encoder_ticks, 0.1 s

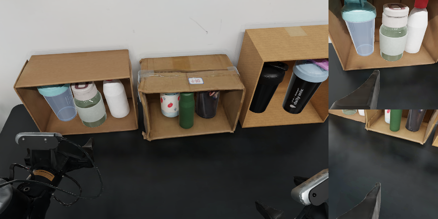R joints 27 68 -3 -1 -28 -1, 228 -179 151, 73 39 -57, 47 -88 0, 98. L joints 2 109 -20 4 -63 -1, 384 284 131, 93 -6 -37, -6 -100 1, 98. Camera 15 44 635, 68 1 -73, -2 -100 -3
2359,2827,2016,2040,1731,2036,98,2072,3291,1816,2090,1326,2033,98

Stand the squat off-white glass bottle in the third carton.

2359,2827,2016,2040,1731,2036,98,2063,3264,1841,2074,1338,2039,98
